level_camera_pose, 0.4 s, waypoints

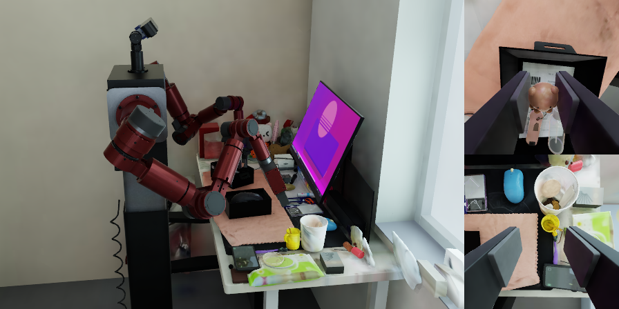R 168 707 1509, 40 91 6, 15 0 -99, 45. L 42 796 2047, 6 96 -26, -77 -12 -63, 24. Camera 882, 0 34 94, 100 0 0
R542677627540591506515500401045 L511699762506596474423488437024

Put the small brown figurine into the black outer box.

R542677627540591506515500401044 L510705762506596474423488437015
